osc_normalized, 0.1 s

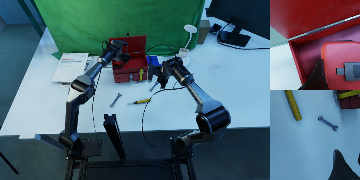R 311 -176 230, 38 8 -92, 92 -13 37, 28. L 514 49 179, 54 -13 -83, -23 -97 1, 66. Camera -199 -25 914, 54 -1 -84, -2 -100 0

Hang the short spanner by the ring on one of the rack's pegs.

[0.061, 0.003, -0.109, -0.096, 0.032, 0.153, 0.44, 0.004, -0.001, 0.012, 0.003, -0.004, -0.003, 0.50]
